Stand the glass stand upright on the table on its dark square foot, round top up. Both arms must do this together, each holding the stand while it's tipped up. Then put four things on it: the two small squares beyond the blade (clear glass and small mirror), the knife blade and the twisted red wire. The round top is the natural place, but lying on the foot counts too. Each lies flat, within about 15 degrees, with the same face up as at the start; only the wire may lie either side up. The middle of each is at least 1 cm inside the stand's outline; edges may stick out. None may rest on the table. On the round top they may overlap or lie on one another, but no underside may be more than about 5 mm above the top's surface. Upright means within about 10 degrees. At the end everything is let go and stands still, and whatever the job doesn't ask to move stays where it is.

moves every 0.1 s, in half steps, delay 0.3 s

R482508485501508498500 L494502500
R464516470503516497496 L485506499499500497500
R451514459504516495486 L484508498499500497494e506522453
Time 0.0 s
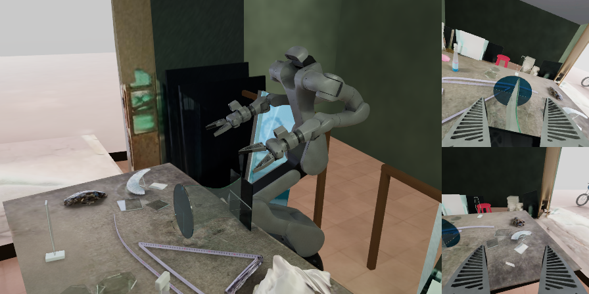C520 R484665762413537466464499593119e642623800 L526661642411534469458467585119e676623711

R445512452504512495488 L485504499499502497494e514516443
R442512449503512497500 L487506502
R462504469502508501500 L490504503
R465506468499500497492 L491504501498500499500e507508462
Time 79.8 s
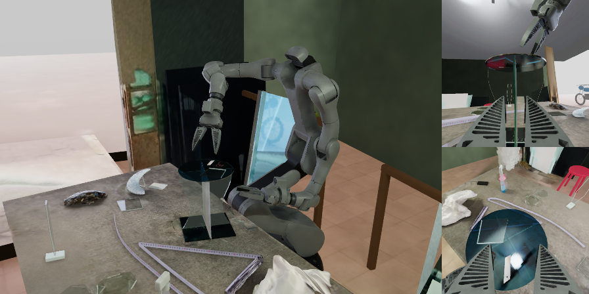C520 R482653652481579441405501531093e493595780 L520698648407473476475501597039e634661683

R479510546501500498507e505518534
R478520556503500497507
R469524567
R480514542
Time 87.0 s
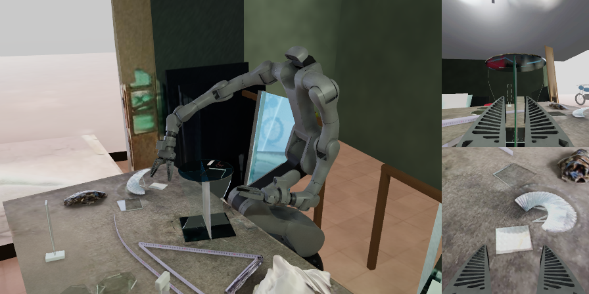C520 R413734752478587455410500544110e509626806 L520698648407473476475501597039e634661683

R501508498
R501506498
R500504500
R500502500
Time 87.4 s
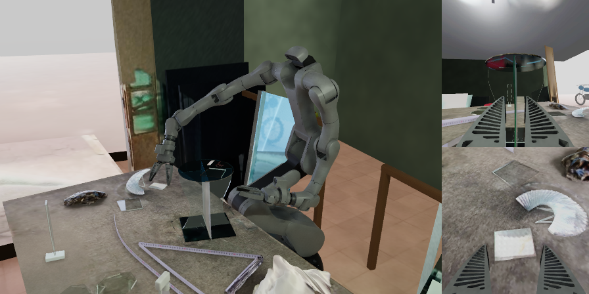C520 R412737749478587455410500544110e508629798 L520698648407473476475501597039e634661683

R500502500
R500502500502500501495
R500500500502500501495
R497500501500500500495
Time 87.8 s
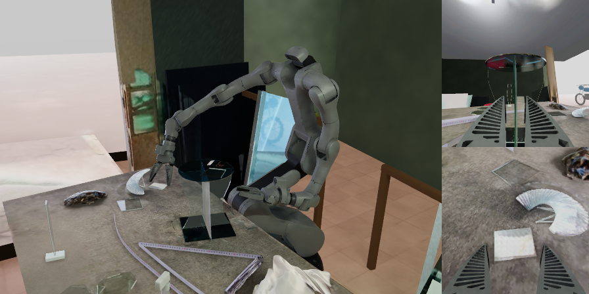C520 R412738749478587455410500544110e508629797 L520698648407473476475501597039e634661683

R497500503500500500495
R499498497499500502495
R499498496499500502495
R499500504500502500495
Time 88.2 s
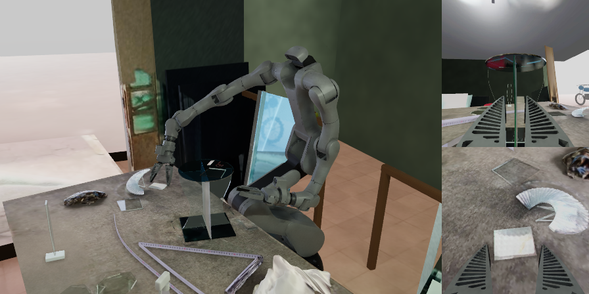C520 R413739749478587455410500544103e508630797 L520698648407473476475501597039e634661683

R500500500500502500495
R501500496498500499495
R499498497498500499495e499502496
R499498496500500500495
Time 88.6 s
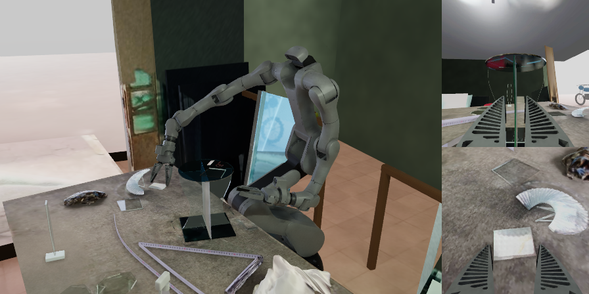C520 R412738749478587456410499544095e508629798 L520698648407473476475501597039e634661683

R499498496500500500495
R501498498500500500495
R499500502500500500495
R499500502500500500495
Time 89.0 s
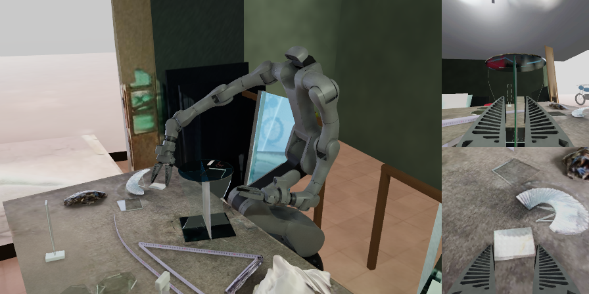C520 R413738749478587455410500544086e508630798 L520698648407473476475501597039e634661683

R499500502500500500495
R500500500500500500495
R500500500500500500495
R506498502500500500508
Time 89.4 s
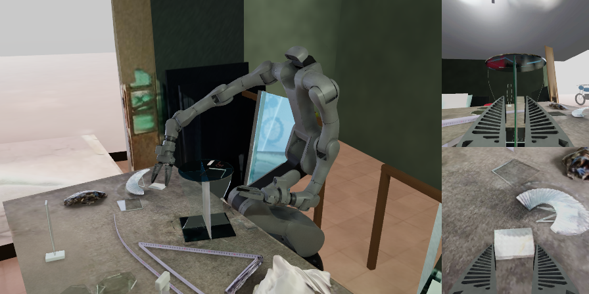C520 R413738749478587455410500544082e508629798 L520698648407473476475501597039e634661683

R511498506
R517498512
R524500517
R527498518
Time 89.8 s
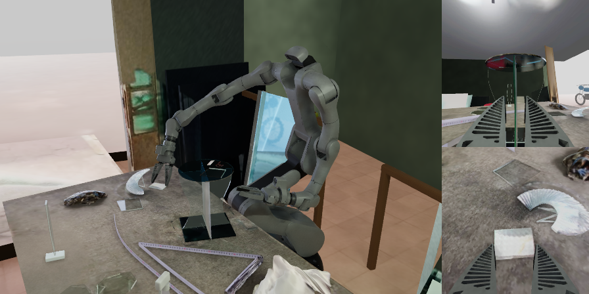C520 R413738748478587455410500543082e509629800 L520698648407473476475501597039e634661683

R527494518
R525482518
R522472516
R518466515
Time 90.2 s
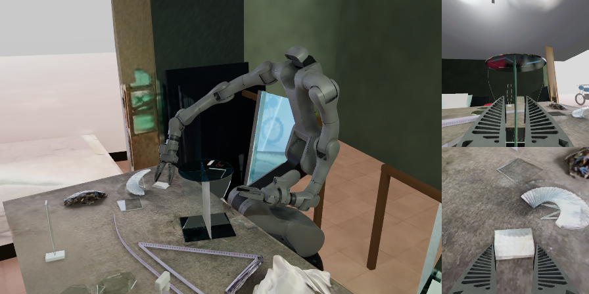C520 R418737751478587455410500543082e511627809 L520698648407473476475501597039e634661683

R514462514
R504472508
R496486505
R496494501e504508499
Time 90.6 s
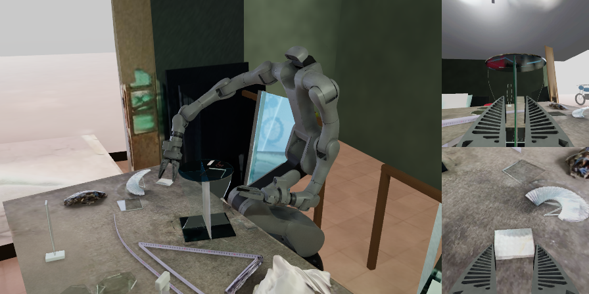C520 R423732753479587455410500543082e513624818 L520698648407473476475501597039e634661683

R494494500e503508497
R507510505
R505508504
R496498501
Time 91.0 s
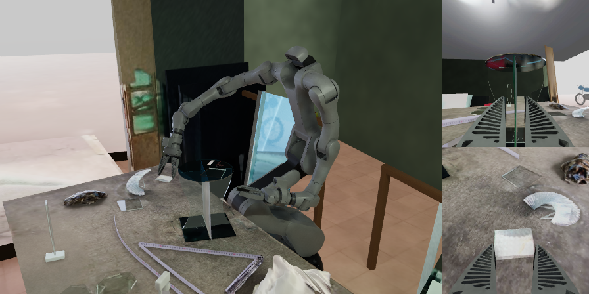C520 R422728753477586455410500544082e514623820 L520698648407473476475501597039e634661683

R497498501
hold
hold
hold
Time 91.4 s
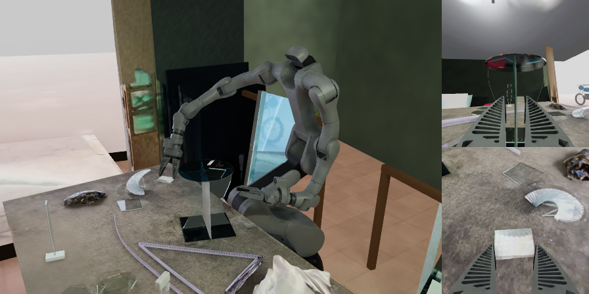C520 R423730754478587455410500544082e514623820 L520698648407473476475501597039e634661683

hold
R508476501
R515452499
R520420480
R526402458495502502500
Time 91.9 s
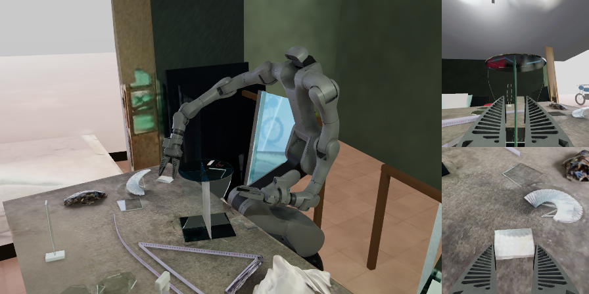C520 R424729754478587455410500544082e514622821 L520698648407473476475501597039e634661683

R528400440495500502500
R530410436497500501500
R531414422
R530418417496500501500e487500484
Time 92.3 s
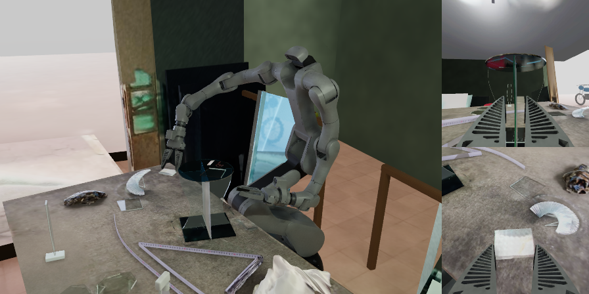C520 R429714748478586454410500544082e515617827 L520698648407473476475501597039e634661683

R532422412e482506474
R547444413
R544440408
R534428402497498501500
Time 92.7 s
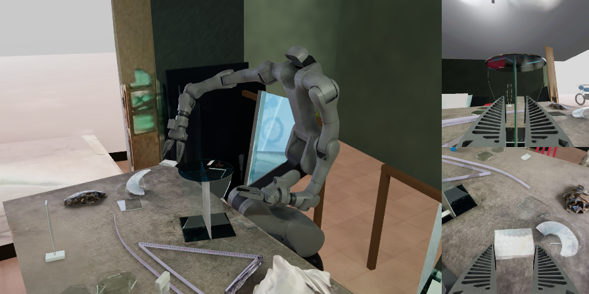C520 R433696733476584452410499544082e513614826 L520698648407473476475501597039e634661683

R534430400
R536432400
R537432399
R536434400
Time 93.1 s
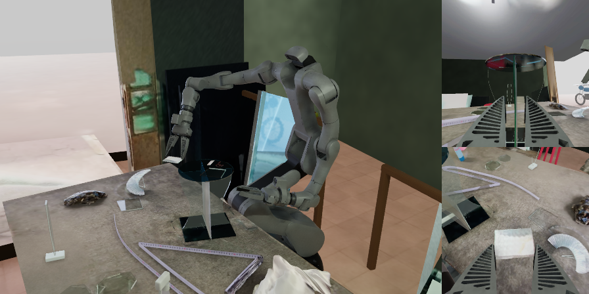C520 R441684715477584452410501544082e507614817 L520698648407473476475501597039e634661683

R532444412e468470435
R527454425e473460452
R512446432
R507460451
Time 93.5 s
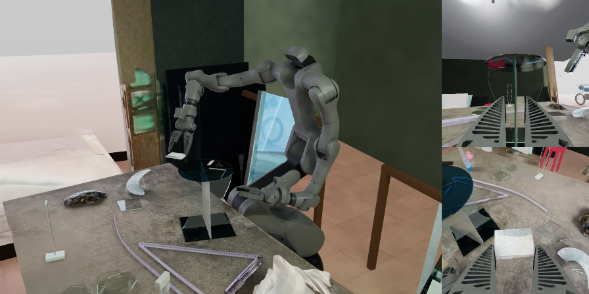C520 R448672697478585452410501544082e501614802 L520698648407473476475501597039e634661683

R515470452500498500500
R522470444e482456462
R528462434502496501500e482444457
R505456451
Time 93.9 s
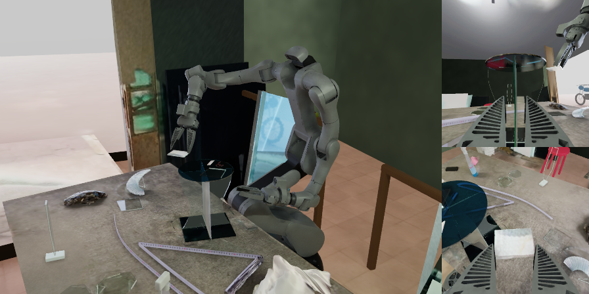C520 R451665686477584451410501544082e497608794 L520698648407473476475501597039e634661683

R510464448
R523474442
R530468430501498498500e492452446
R520476452e493452468
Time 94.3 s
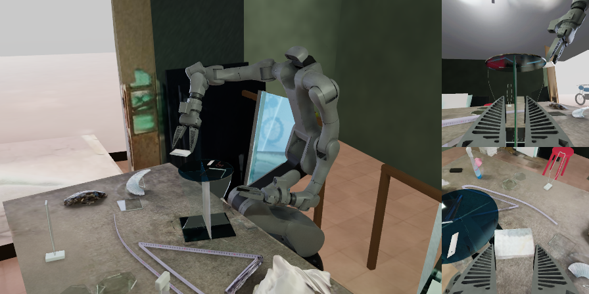C520 R455660676478585452409500542082e494601786 L520698648407473476475501597039e634661683

R515470446
R527482437
R535488428503498499500
R523492453e505472457
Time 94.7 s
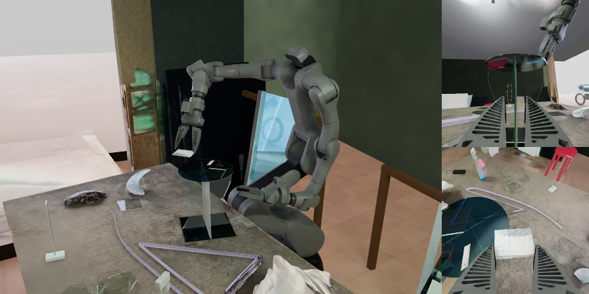C520 R459656666478586453409500542082e493595778 L520698648407473476475501597039e634661683

R525502456e505478463
R525506448
R531510443501498498500
R523510460
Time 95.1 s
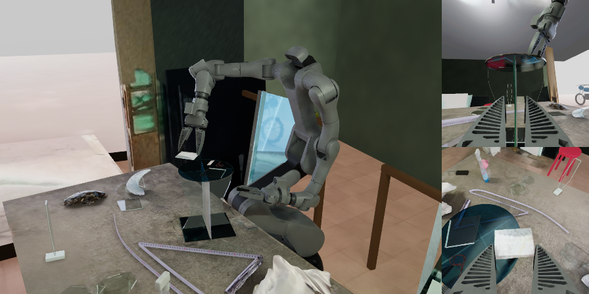C520 R464656655479586454409500541082e494592768 L520698648407473476475501597039e634661683

R516516474
R509522482
R507526486
R506522489
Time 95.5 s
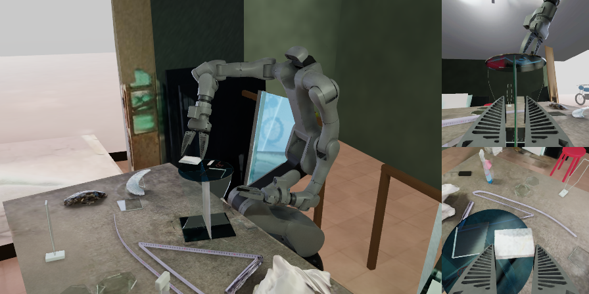C520 R469658647480586454409500540082e496591761 L520698648407473476475501597039e634661683

R505518491e502496494
R502512494e501492496
R500502494
R501506496
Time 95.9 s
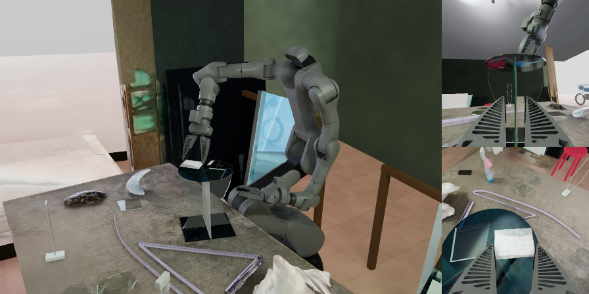C520 R470662644480587454408500540082e497593759 L520698648407473476475501597039e634661683

R503510499
R500510500
R500510500
R500510500
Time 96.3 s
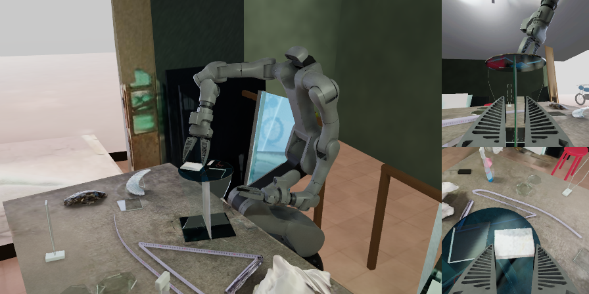C520 R470664644480586454408500540082e497592759 L520698648407473476475501597039e634661683

R500508500
R500504500
hold
hold
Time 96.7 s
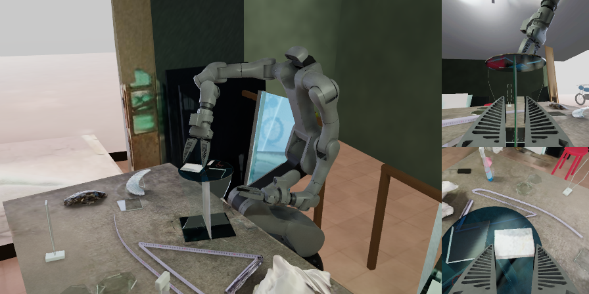C520 R470665643480587454408500540082e497593759 L520698648407473476475501597039e634661683

R498502499502500501517
R500502500502500501517
R500500500500500500511
hold
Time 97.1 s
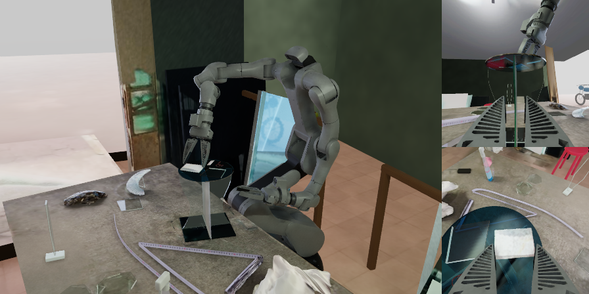C520 R470665643480587454409500540085e497593759 L520698648407473476475501597039e634661683

hold
hold
hold
hold
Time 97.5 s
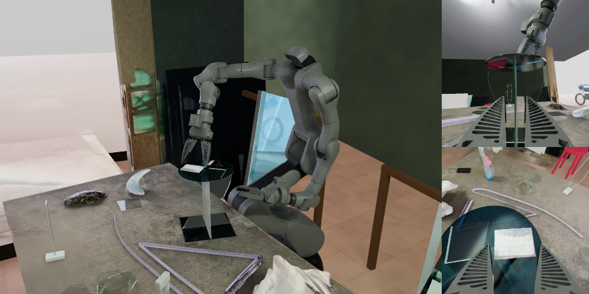C520 R470666644480587454409500540098e497593759 L520698648407473476475501597039e634661683

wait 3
R500490500
R500480500
R503464503
R504454508
R508448524
R513448541
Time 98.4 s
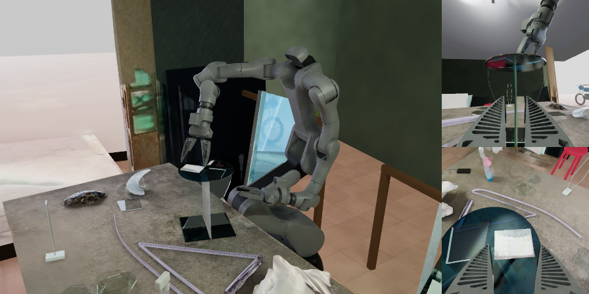C520 R470663644480587454409500540098e497592759 L520698648407473476475501597039e634661683

R514446554
R513444562
R506464541e489466543
R498486516e495476519
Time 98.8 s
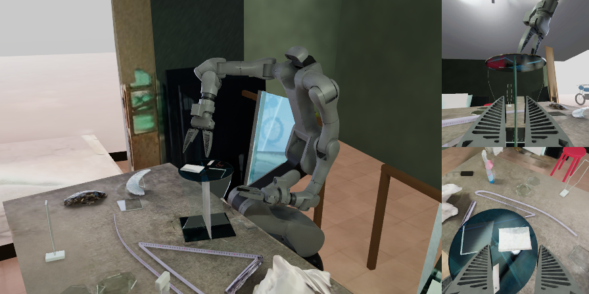C520 R473654649480587454409500540098e495587763 L520698648407473476475501597039e634661683

R500492500
R504496499
R504500499
R504500499
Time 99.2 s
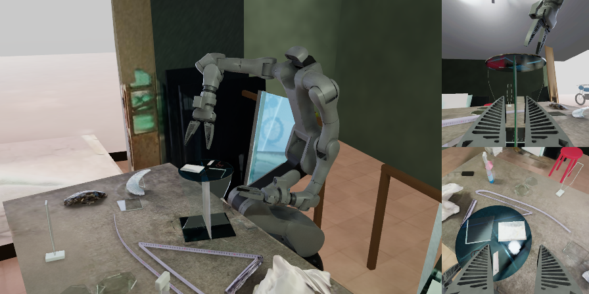C520 R473648655479587455409499540098e493583770 L520698648407473476475501597039e634661683

hold
hold
hold
hold
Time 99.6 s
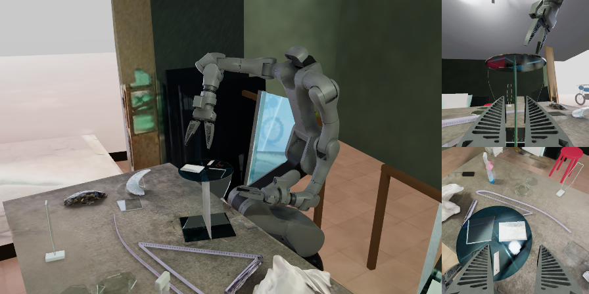C520 R474648655480587454409500540098e493583771 L520698648407473476475501597039e634661683

hold
hold
hold
hold
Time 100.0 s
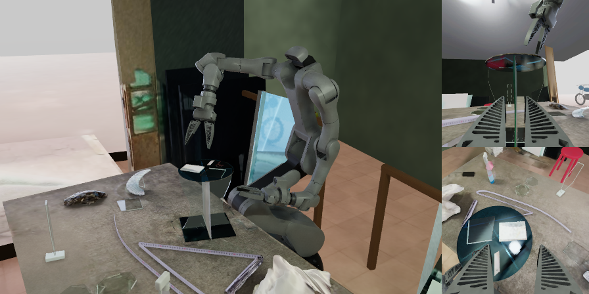C520 R474648655480587454409500540098e493583771 L520698648407473476475501597039e634661683

hold
hold
hold
hold
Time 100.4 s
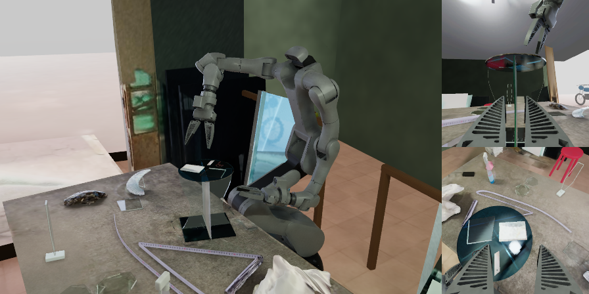C520 R474648655480587454409500540098e493583771 L520698648407473476475501597039e634661683

hold
hold
hold
hold
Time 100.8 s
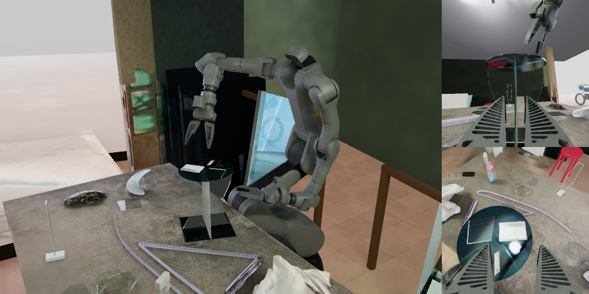C520 R474648655480587454409500540098e493583771 L520698648407473476475501597039e634661683

done
